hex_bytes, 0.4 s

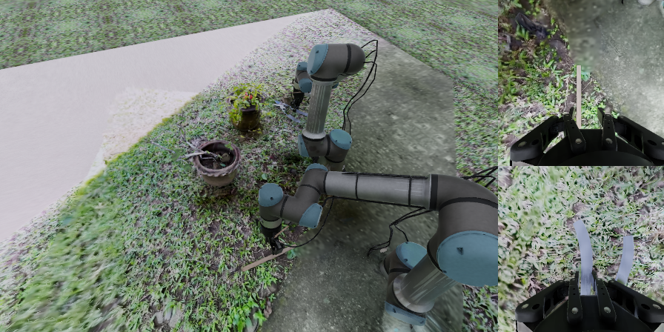R 319 1086 1377, 0 100 -1, -62 -1 -78, 29. L 91 961 380, 7 99 -15, 40 -17 -90, 54. Camera 1130, 0 78 63, 100 0 0

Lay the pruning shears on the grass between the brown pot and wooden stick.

A6FB156CD8107F35CBFFD800800800800800800635
